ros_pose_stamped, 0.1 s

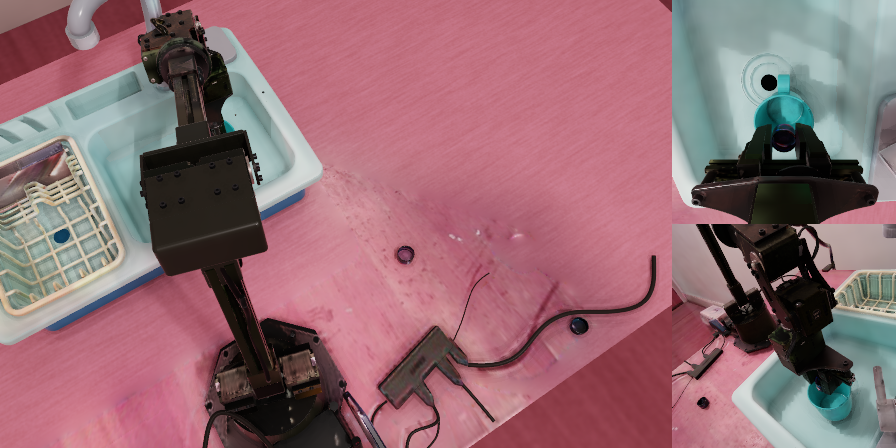R 318 -97 101, -1 1 -100, 99 -11 -1, 20. Camera -123 2 723, 35 -23 -91, -55 -84 0
pose: {position: {x: 0.3178, y: -0.0971, z: 0.1005}, orientation: {x: -0.744, y: -0.668, z: 0.001, w: 0.005}}
gripper: {position: 0.0205}

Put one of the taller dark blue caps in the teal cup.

pose: {position: {x: 0.3193, y: -0.0927, z: 0.1009}, orientation: {x: -0.741, y: -0.671, z: 0.004, w: 0.010}}
gripper: {position: 0.0065}
